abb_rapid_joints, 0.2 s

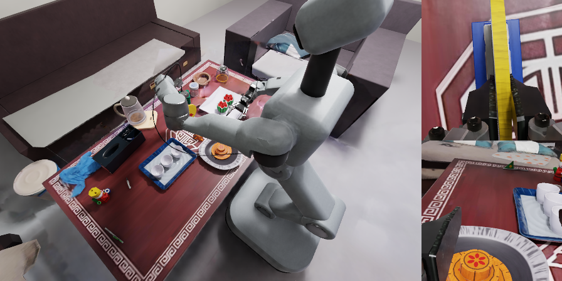R joints -54 36 -7 85 45 31 -71, 319 -92 213, -3 99 -10, 99 5 13, 67. L joints -18 -80 76 -40 -37 17 61, 626 -5 138, -1 -33 -94, -100 4 0, 8. Camera -49 535 1035, 36 -43 -83, -76 -65 0
T_ROB_R: MoveAbsJ [-53.7,36.0,-6.8,85.2,45.3,30.7,-71.4], vmax, fine, tool0;
T_ROB_R: g_MoveTo 67.4;
T_ROB_L: MoveAbsJ [-18.4,-80.3,75.6,-39.9,-37.3,16.7,61.5], vmax, fine, tool0;
T_ROB_L: g_MoveTo 8.0;

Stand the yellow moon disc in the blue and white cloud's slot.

T_ROB_R: g_MoveTo 68.2;
T_ROB_L: MoveAbsJ [-18.4,-80.4,75.6,-39.9,-37.3,16.8,61.5], vmax, fine, tool0;
T_ROB_L: g_MoveTo 27.6;
